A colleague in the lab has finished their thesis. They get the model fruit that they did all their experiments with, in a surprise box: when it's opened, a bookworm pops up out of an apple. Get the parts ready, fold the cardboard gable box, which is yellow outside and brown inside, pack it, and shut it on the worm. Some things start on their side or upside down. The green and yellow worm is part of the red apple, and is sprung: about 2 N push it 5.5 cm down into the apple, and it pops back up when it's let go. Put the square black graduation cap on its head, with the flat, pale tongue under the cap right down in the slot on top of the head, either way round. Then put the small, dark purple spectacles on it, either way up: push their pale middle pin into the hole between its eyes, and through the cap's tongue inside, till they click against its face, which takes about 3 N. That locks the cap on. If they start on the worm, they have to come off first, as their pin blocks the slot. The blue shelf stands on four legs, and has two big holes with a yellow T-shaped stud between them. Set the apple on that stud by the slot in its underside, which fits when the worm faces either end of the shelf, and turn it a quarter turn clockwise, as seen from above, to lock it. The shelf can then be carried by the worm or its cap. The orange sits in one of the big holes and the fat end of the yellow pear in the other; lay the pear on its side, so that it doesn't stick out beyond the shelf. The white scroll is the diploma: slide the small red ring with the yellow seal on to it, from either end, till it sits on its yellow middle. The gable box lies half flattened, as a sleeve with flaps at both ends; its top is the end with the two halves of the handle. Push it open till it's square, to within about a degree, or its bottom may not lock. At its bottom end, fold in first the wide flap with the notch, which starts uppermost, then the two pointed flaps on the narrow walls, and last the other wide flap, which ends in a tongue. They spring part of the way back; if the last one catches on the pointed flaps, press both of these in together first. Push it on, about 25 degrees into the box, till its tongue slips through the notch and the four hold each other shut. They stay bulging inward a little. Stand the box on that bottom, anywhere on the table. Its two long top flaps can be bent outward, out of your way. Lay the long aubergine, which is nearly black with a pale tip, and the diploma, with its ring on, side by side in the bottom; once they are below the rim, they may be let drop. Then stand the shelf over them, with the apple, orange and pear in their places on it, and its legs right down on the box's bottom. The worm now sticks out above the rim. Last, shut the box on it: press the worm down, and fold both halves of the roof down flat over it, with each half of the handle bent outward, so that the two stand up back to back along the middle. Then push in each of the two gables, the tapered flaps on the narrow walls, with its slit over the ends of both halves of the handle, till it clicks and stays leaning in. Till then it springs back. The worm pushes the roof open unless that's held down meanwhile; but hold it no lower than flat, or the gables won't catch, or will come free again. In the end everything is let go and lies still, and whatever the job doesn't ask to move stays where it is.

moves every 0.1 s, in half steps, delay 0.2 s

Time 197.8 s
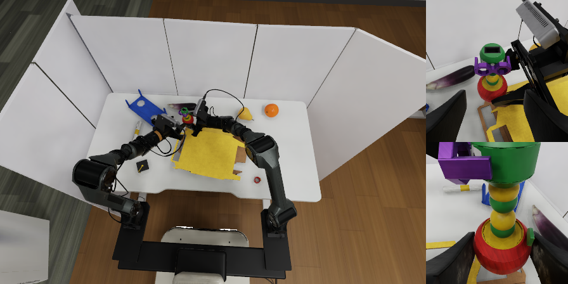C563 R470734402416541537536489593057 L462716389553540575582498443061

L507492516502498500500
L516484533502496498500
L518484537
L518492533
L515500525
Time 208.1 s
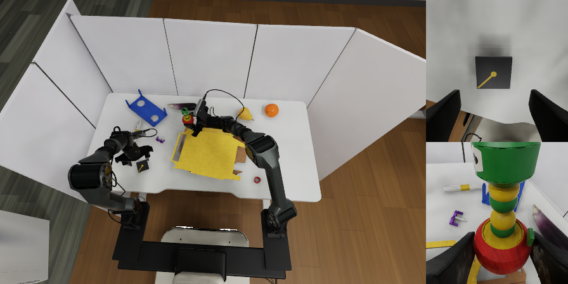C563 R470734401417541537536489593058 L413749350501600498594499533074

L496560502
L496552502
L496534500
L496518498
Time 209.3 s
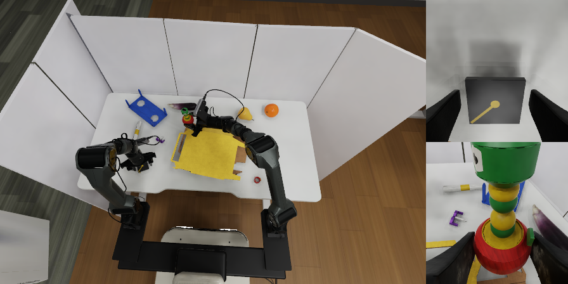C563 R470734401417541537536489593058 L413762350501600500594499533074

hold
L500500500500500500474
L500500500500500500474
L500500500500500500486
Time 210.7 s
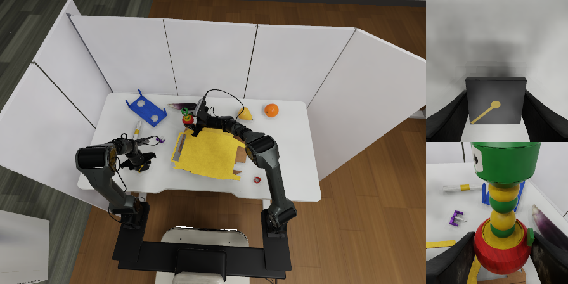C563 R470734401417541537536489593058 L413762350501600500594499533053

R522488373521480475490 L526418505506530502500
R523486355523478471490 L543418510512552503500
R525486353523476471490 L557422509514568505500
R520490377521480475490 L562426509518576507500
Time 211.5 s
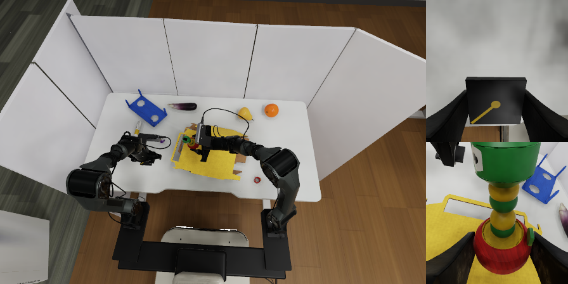C563 R478730364423555530513466593058 L425742352501599512598502479053

R500504498 L566426509520580507500
R498504498 L566426509520578507500
R498504496 L566424509520578507500
R498502496 L566424509520580507500
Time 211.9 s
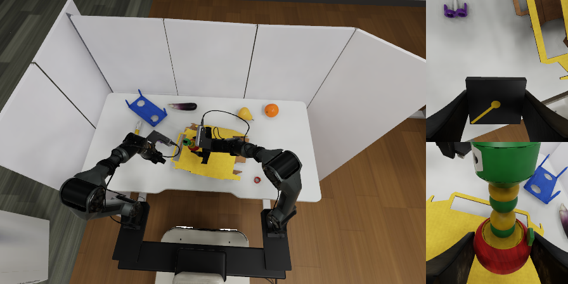C563 R479730364423556531513466593058 L435732353505598521579509439053

R498504498 L566424507520580507500
R500502498 L566424505520580507500
L568422505520580505500
L570422503520580503500
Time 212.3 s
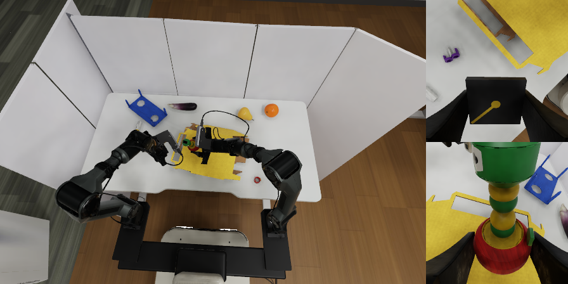C563 R478730364423556531512465593058 L445722355511595528543521412053

L570422501518580503500
L572422499518578503500
L572424497518578503500
L562440495514566503500
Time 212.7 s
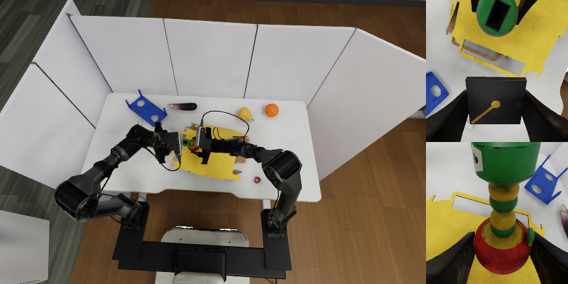C563 R478730364423556531512465593058 L457709357522592531496533406053

L550452494510554504500
L534468492504532502500
L522480491500518498500
L514488491498508496500
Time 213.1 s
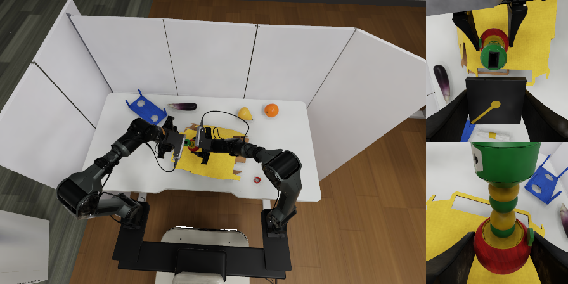C563 R478730364423556531512465593058 L463703357528591530470538412053

L512490493
L510490494
L508490496
L506492496
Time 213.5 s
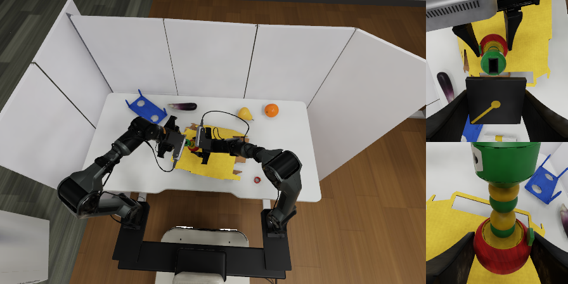C563 R478730364423556531512465593058 L464703357529591529468538413053

L504494498
hold
hold
hold
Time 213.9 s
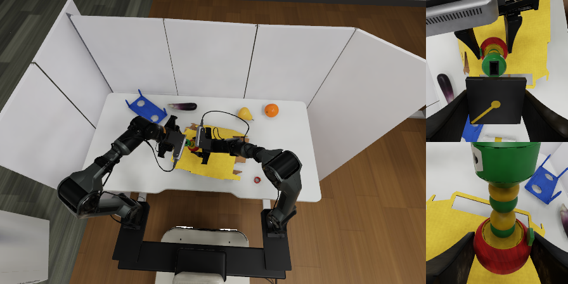C563 R478730364423556531512465593058 L464702356530591528468537413053

hold
L520498493502498502500
L537498488
L534500490
L518506499
L508510506
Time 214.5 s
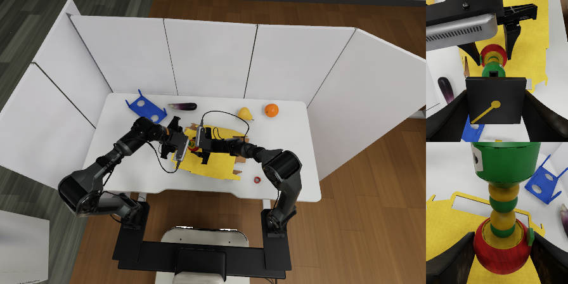C563 R478730364423556531512465593058 L469701354530591528468537413053

L504514508
L504518508
L505516512
L507514516504498502500
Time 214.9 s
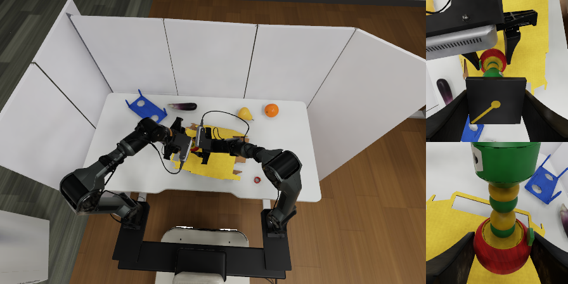C563 R478730364423556531512465593058 L470702354530591528468537413053

L507518514
L504520510
L504518506
L506520506
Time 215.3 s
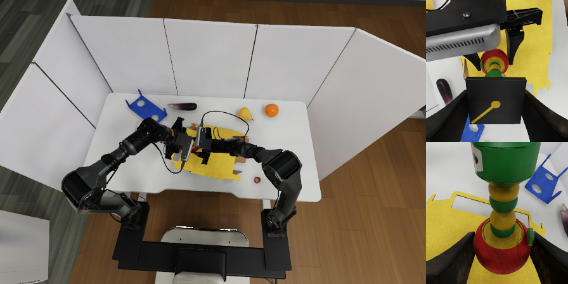C563 R479730364423556531512465593058 L470704356529591529469537413053

L508520508
L508522508
L508522508
L506516506
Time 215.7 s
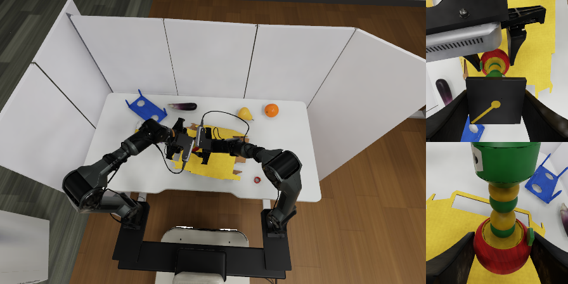C563 R479730364423556531512465593058 L471707357529591529469537413053

L504512504
L504508502
L502506502
L502506502
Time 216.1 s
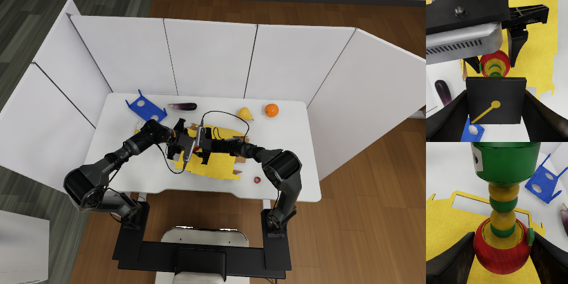C563 R479730364423556531512465593058 L471708357529591529469537413053

L502506502
L502506502
L502504502
hold
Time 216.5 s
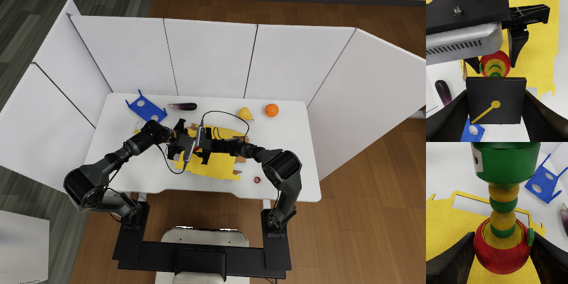C563 R479730364423556531512465593058 L472708357529591529469538413053

hold
hold
L500500500500500500517
L500500500500500500517
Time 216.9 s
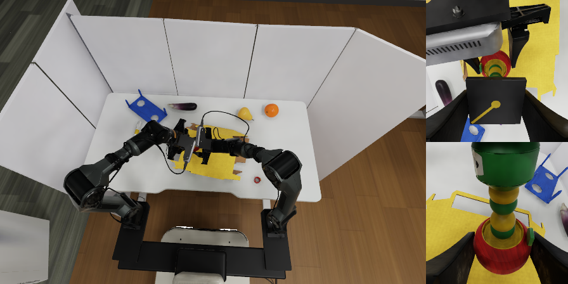C563 R479730364423556531512465593058 L472709357529591530469538413056

L500500500500500500510
hold
hold
hold
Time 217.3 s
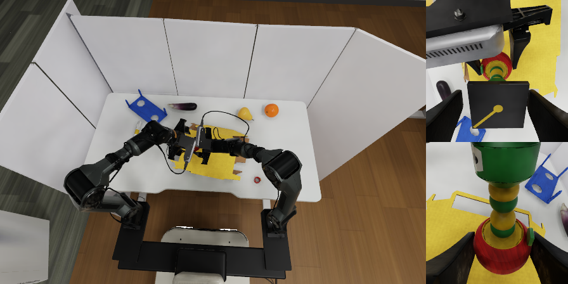C563 R479730364423556531512465593058 L472709357529591530469539413069

L490480490
L483458483
L451458480510486496500
L423462484522470491500
L396494493533452482500
L386522503541442476500
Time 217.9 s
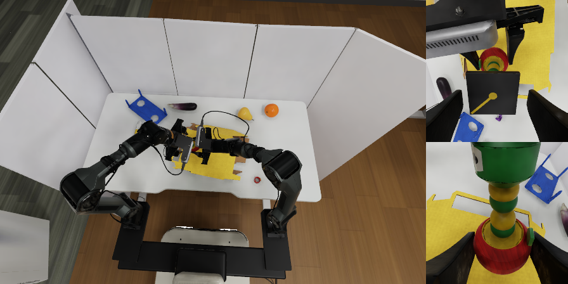C563 R479730364423556531512465593058 L467704354529589534474542413069

L387546521541436468500
L390556535538434464500
L402568551524434463500
L415574560514436463500
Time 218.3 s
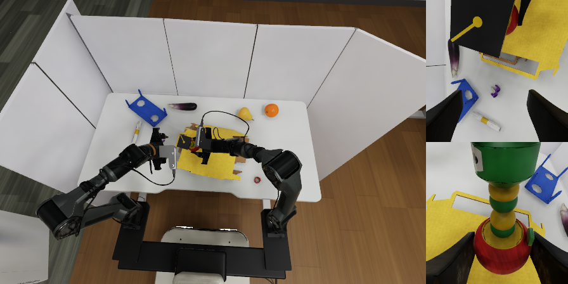C563 R479730364423556531512465593058 L447713355522577560510559420069

L431582569500440458500
L441590575490444454500
L451592574479450445500
L459584572477454443500
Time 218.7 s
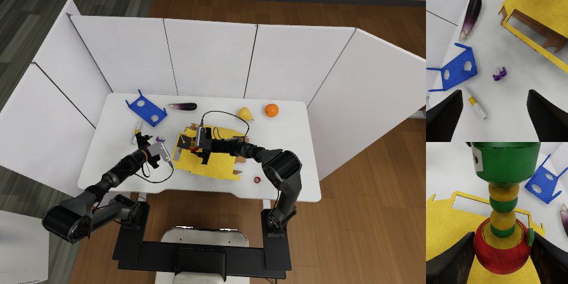C563 R479730364423556531512465593058 L433727365513572568549555433069

L476556549484470457500
L478548549482472453500
L475552557479470447500
L475550555479470447500
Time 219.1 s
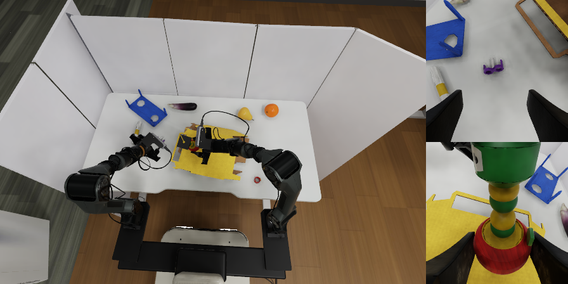C563 R479730364423556531512465593058 L428741373518577561575529441069

L480540547484476453500
L487518531493486472500
L493502520497494486500
L495494512
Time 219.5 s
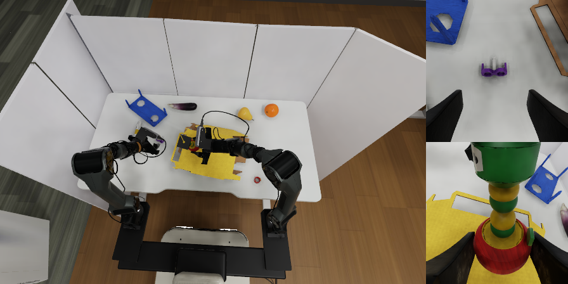C563 R479730364423556531512465593058 L424750380530578555588500452069

L496492510
L496492510
L494492510
L496494508
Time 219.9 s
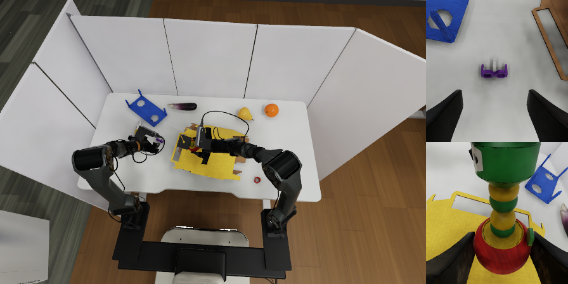C563 R479730364423556531512465593058 L424750380531578555588499452069

L498496504
hold
hold
L511528520
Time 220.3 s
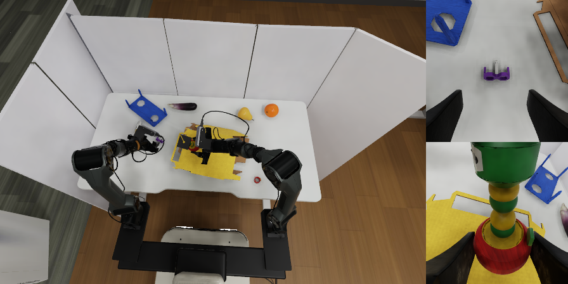C563 R479730364423556531512465593058 L424750381531577556588499452069

L524558535502498500500
L526566541
L526558539
L520544533
L517538529
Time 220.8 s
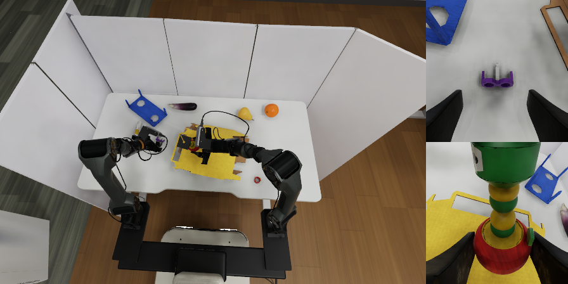C563 R479730364423556531512465593058 L427759386530577556588499453069

L513522517
L508510508
L506502502
L506500502
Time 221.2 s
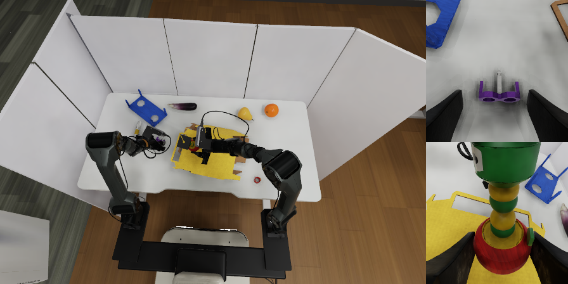C563 R479730364423556531512465593058 L428764389530577556589500454069

L506500500
L506500500
L504500500
hold
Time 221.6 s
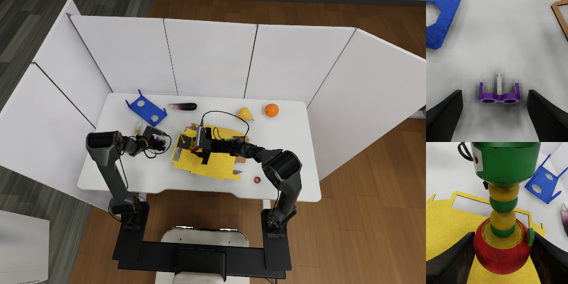C563 R479730364423556531512465593058 L428764389530577556589500454069

hold
hold
L504500498
L506498498498502500500
L504500498
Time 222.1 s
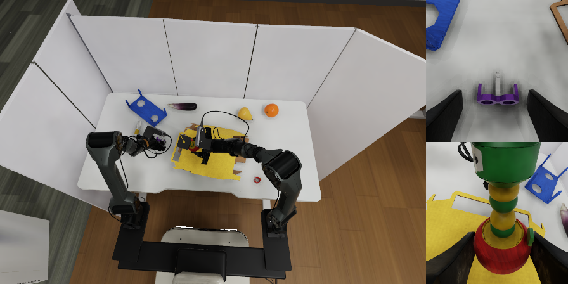C563 R479730364423556531512465593058 L429764390530577556588500453069

hold
L500500498498500502464
L500500498498500502464
L498500498498500502478
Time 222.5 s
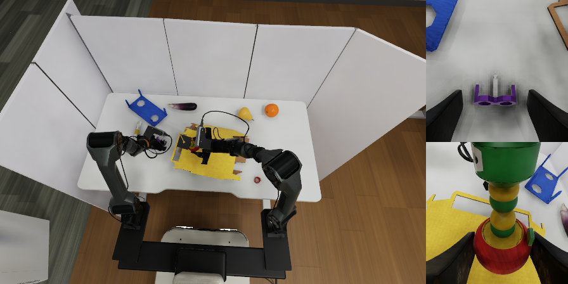C563 R479730364423556531512465593058 L430764389531577556588499453056

L496500498500500502491
L496500498500500502491
L496500498500500502491
hold
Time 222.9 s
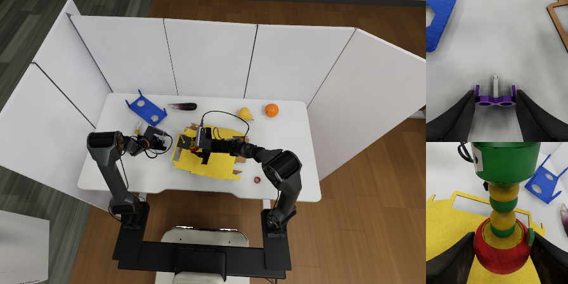C563 R479730364423556531512465593058 L430764389531577556588499453043

hold
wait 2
R507502528496510504490 L498480498
R517504555494520510490 L500458498
R529508595489536521490 L530424495504506494490
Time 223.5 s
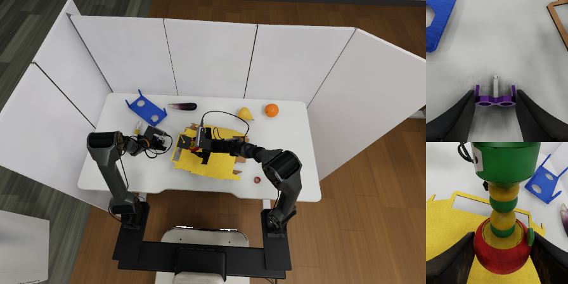C563 R478730364423556531512465593058 L429763390530577556588500453043

R542512626485548527490 L560402493509512488490
R547512642483554529490 L600388489515522481490
R549510644483554531490 L626386488521528477490
R540508618487544527490 L637386485523532473490
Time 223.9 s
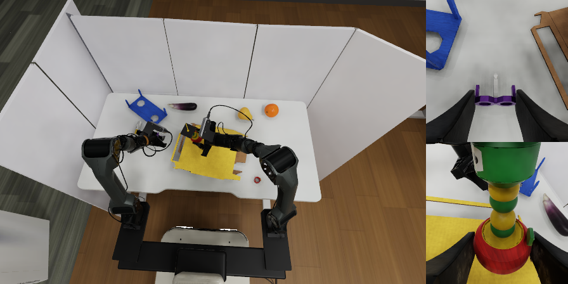C563 R483731381425549545536474589058 L436748390536573559586500448043

R533508595491536522490 L643382485525534471490
R521506555495520512490 L644376487525534471490
R509504526496510506490 L644370491527534471490
R504502510 L622388492523528475490
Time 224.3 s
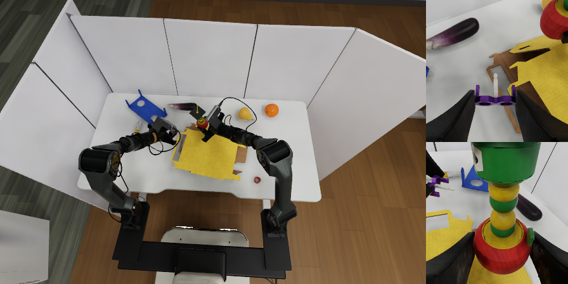C563 R489733398431543558558485580058 L457731388554560560575497434043

R504504504 L600408493519524477490
R504504504 L562442495511514485490
R504506502 L534466498506508490490
R502504502 L516480499502502492490
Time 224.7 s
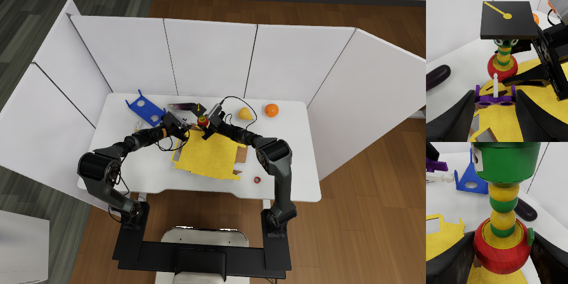C563 R489732398431543558558485580058 L473717387567548557566499425043

L512484499500502492490
L512484499502502494490
L512484499502502494490
L510486500
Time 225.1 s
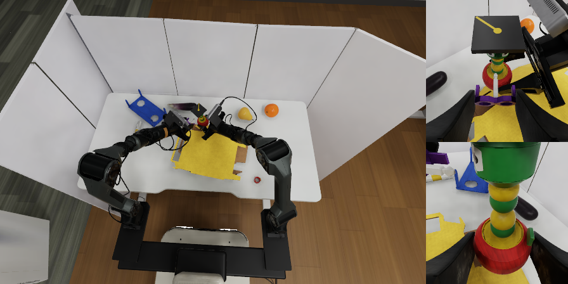C563 R489733398431543558558486580058 L474716387568547557565498424043

L506490502
L504494502
L502498500
hold
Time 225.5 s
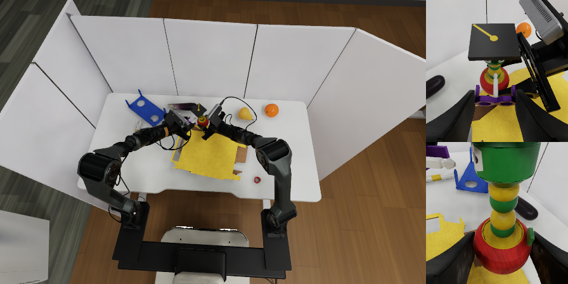C563 R489733398431543558559486580058 L475715387569545557565497424043

hold
hold
L502498504496498500490
L504494506494498502490
L504494508494498504490
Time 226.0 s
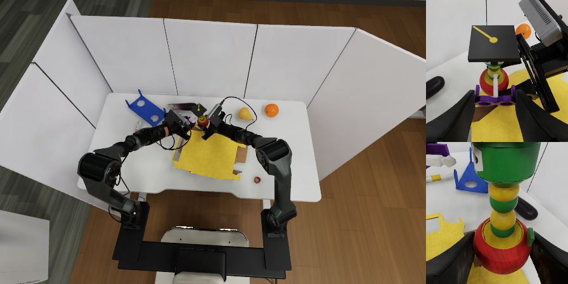C563 R489733398431543558559486580058 L476714387569544557565496424043

L502500510496498506490
L502504510498498506490
L505504512
L505508512
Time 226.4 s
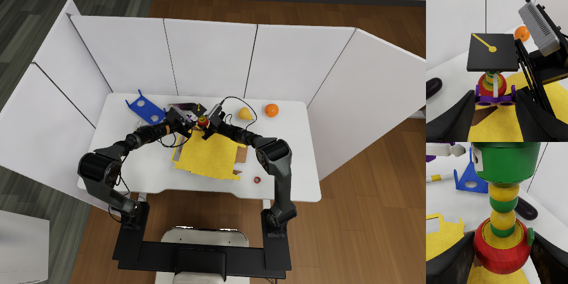C563 R489733398431543558559486580058 L477712388569545556565494424043

L507510514
L507512516
R498502496 L507510516
R494502494 L507510516
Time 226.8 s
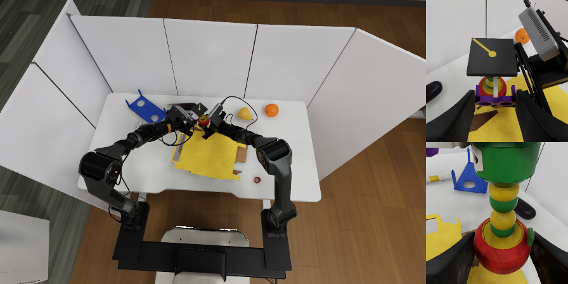C563 R490733399432543559560487579058 L479711390569545556565494424043

R492502492 L509510516
R490502490 L509510516
R488502491504494498490 L500500500500500500490
R485500489504494498490 L500500500
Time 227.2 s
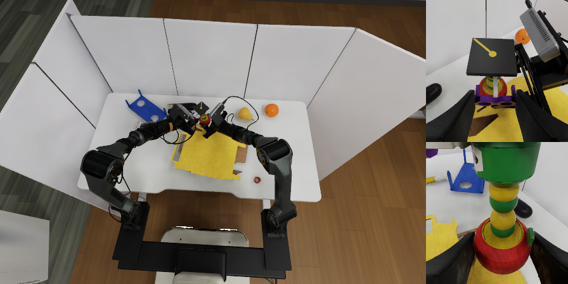C563 R491733400433543561562488577058 L480711391569546556565495424043

R485500489504494498490
R487500489504494498490
R487500489502494498490 L490506492
R487500489502494498490 L477512483500500502490
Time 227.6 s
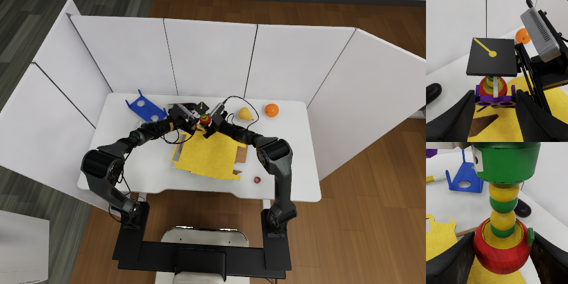C563 R491733401433543561562488577057 L480711391569546556565495425043

R490500490 L467516478
R496500496 L463520474500500504490
R504500502 L473516481
R512500507 L484512491
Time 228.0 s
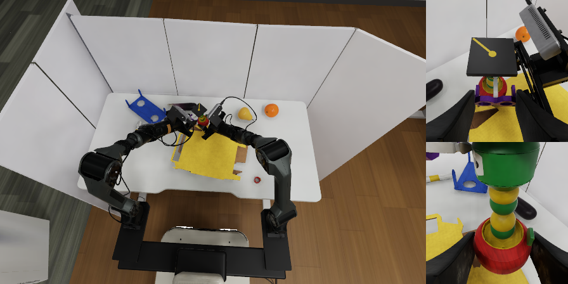C563 R488733398431543558558485580057 L477712388569546556565495424043

R519502513496508502490 L490508496
R521502513496508502490 L492508498
R517502511496508502490 L492508498
R514502509496506502490 L492510498
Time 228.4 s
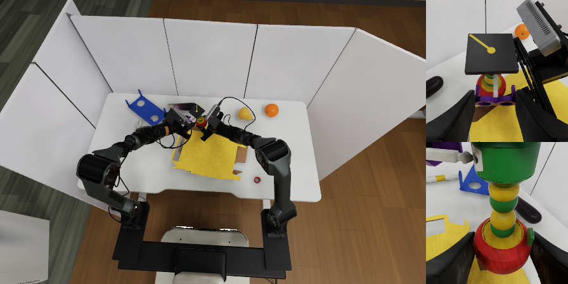C563 R487733397430542557557484581057 L476713387569546556565496424043

R508500508 L492508498
R506500506 L496506498
hold
hold
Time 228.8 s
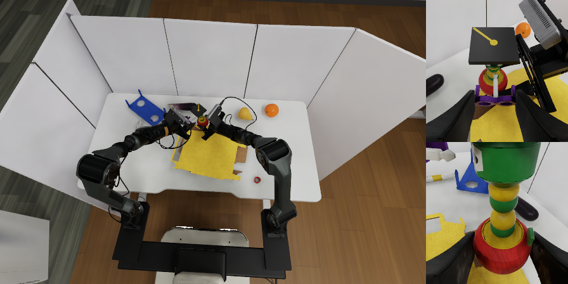C563 R489733398431543558558486580057 L475714387568547556565495424043

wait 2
L504498504498498500490
L508496510498496502490
L511496514498494502490
L511494518
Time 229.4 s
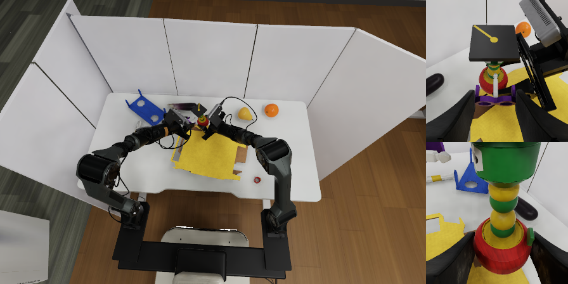C563 R489733398431543558559486580057 L475714387568547556566495425043

L513496515
L513498517
L513502515
L515504517
